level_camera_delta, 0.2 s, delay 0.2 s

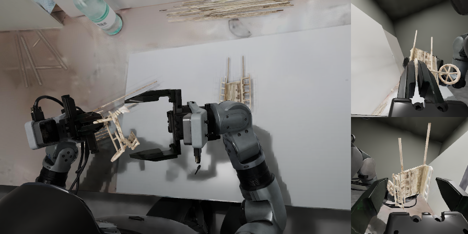R -199 406 68, -86 -50 -15, 2 -32 95, 82. L -264 403 81, 86 -51 -4, 12 29 -95, 4. Camera 685, -30 94 19, 95 30 0

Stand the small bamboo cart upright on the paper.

R493497500500501499500 L500500500500500500496
